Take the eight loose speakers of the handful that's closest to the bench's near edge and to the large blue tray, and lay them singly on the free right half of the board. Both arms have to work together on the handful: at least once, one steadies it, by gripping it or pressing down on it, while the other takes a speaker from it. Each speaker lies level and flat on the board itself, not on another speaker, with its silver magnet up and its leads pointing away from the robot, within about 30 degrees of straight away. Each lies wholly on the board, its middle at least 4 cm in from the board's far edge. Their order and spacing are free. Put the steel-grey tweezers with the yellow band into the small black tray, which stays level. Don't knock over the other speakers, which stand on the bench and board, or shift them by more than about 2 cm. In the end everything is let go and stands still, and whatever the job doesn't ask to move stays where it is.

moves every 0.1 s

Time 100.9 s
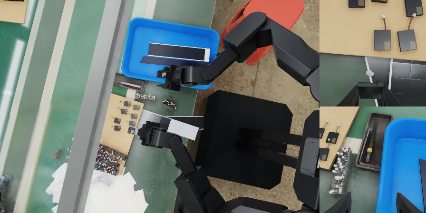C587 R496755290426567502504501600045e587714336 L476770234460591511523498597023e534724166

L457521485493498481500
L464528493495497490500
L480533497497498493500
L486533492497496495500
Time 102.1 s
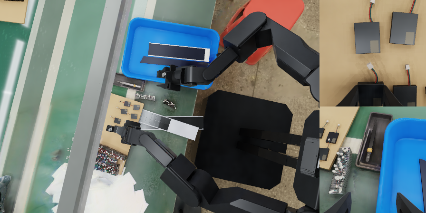C587 R496755290426567502504501600045e587714336 L460780235472596507523499597023e527714180

L501507492
L500505493
L501504496
L501504497
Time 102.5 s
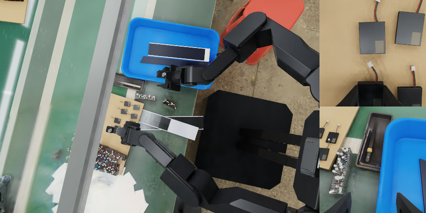C587 R496755290426567502504501600045e587714336 L459781233473596507522500597023e527713180

L501502498
L501502499
L502501500
hold
L502492501500500500523
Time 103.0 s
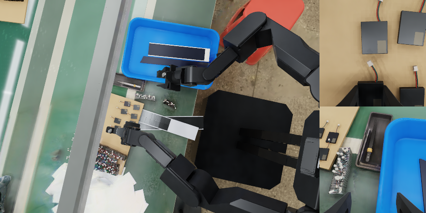C587 R496755290426567502504501600045e587714336 L460781233474596506521500598027e527714179

L503483501500500500523
L506466498502504506515
L509452492504506511500
L521455479507512520500
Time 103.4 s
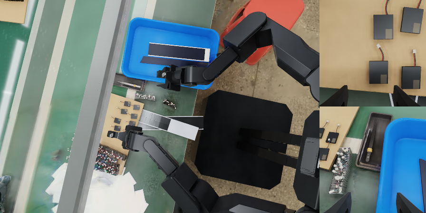C587 R496755290426567502504501600045e587714336 L462771228468594508522499598045e529716168

L530461472509517527500
L539468471510519528500
L542467469511518528500
L534468476509515523500
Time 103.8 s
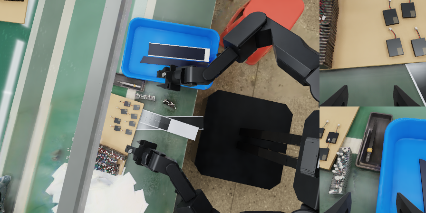C587 R496755290426567502504501600045e587714336 L471765218445580523538500593045e538723143

L524472485507510515500
L510480500504505508500
L504483507503503504500
L500487506502502503500
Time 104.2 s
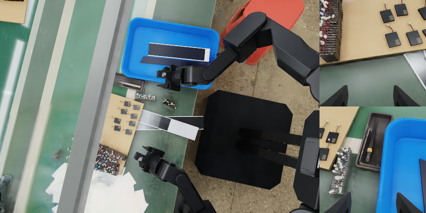C587 R496755290426567502504501600045e587714336 L477760213439573531545500589045e545724132

L499489505501502503500
L499489504501501503500
L500489504501501502500
L500492504
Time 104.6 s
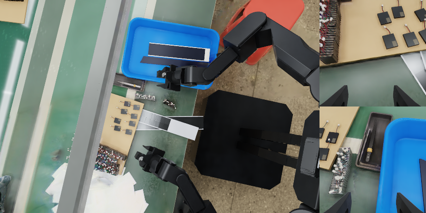C587 R496755290426567502504501600045e587714336 L477759213438572532546500589045e545724132

L500495502
L499497500
L499497500
L499498500
L499498500
L499498500
L499498499
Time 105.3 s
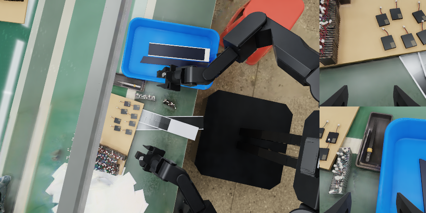C587 R496755290426567502504501600045e587714336 L478758214438571533546500589045e544724132

L499499499
hold
hold
hold
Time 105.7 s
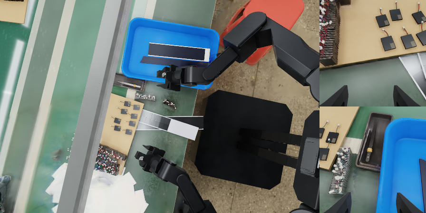C587 R496755290426567502504501600045e587714336 L477758214438571533546500589045e544724132

hold
hold
hold
hold
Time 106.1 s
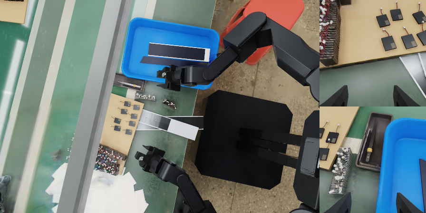C587 R496755290426567502504501600045e587714336 L477758214438571533546500589045e544724132

hold
hold
hold
hold
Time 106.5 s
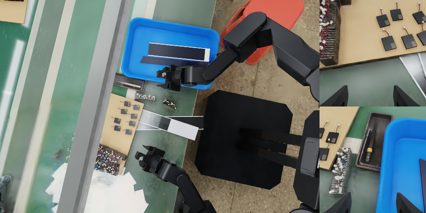C587 R496755290426567502504501600045e587714336 L477758214438571533546500589045e544724132

done
